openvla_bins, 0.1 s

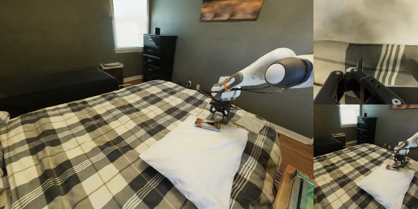R 504 114 1009, 4 91 42, -77 -24 59, 74. Camera 710, 5 -85 -52

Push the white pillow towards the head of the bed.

126 132 127 129 128 128 214
